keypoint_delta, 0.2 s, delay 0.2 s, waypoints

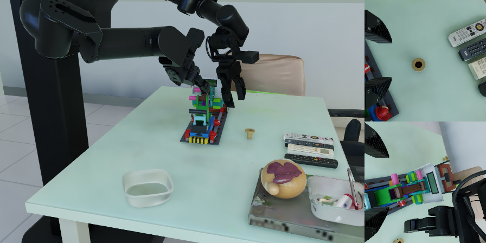R 34 333 1165, 20 58 79, 90 22 -39, 84. L 205 415 1242, 27 96 7, -64 23 -73, 61. Camera 556, 0 37 93, 100 0 0

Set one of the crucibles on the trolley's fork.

R511525463485524485506496503 L501519495525494480501497509
